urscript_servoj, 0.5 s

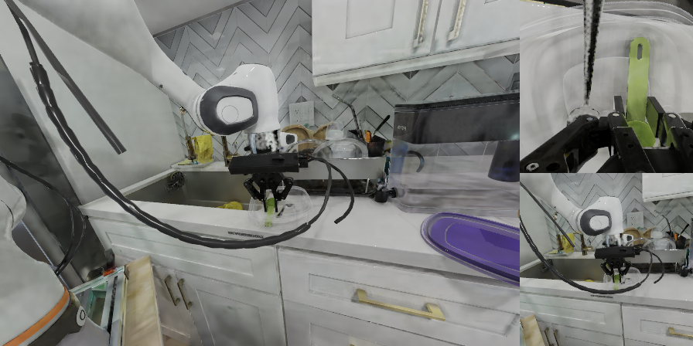R joints 8 -4 -17 -138 2 137 -51, 487 -66 23, 4 3 -100, -66 75 0, 27. Camera 239 -397 275, 53 78 -33, 80 -59 -12
servoj([0.1469, -0.0755, -0.2927, -2.4161, 0.0271, 2.3982, -0.8947])
rq_move(176)

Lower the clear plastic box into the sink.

servoj([0.1387, -0.3012, -0.2207, -2.4728, -0.2045, 2.3414, -0.7214])
rq_move(177)
